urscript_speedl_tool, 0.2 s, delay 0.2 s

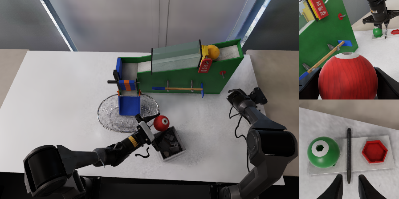R 446 793 346, 56 82 12, 21 0 -98, 20. L 33 686 245, 79 14 60, 53 34 -78, 65. Camera 875, -2 89 46, 100 2 0

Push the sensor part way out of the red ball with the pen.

speedl(in_tool([-0.002, -0.005, 0.075, 0.00, 0.00, 0.00]), a=5) # right
rq_move(202) # right
speedl(in_tool([0.000, 0.000, 0.000, 0.00, 0.00, 0.00]), a=5) # left
rq_move(118) # left
